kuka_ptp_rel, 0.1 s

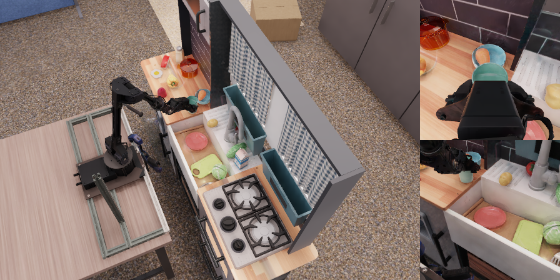R joints 21 16 44 -10 -24 6, 337 143 49, 72 35 -60, 44 -90 0, 46. Camera 27 -741 1214, 22 50 -84, 91 -42 -1

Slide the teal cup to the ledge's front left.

PTP_REL {A1 -1.42, A2 0.13, A3 -0.65, A4 -4.90, A5 0.12, A6 3.01}
GRIP(38.4)
